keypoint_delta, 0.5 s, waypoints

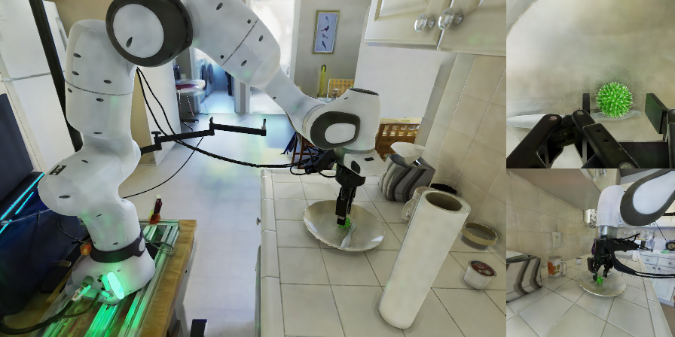R 262 446 570, 4 100 -2, 51 0 86, 58. Camera 490, 1 46 89, 100 -1 0

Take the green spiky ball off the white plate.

R501514498499501495504501503
